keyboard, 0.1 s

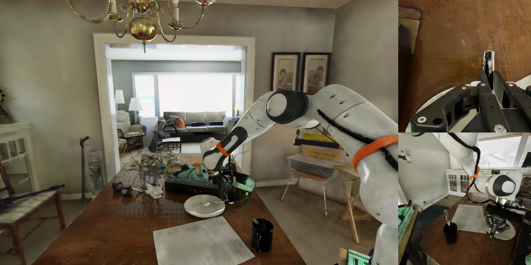R 143 541 923, 32 94 -6, -14 -1 -99, 14. Camera 605, 0 18 98, 100 0 0

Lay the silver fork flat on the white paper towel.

> x14
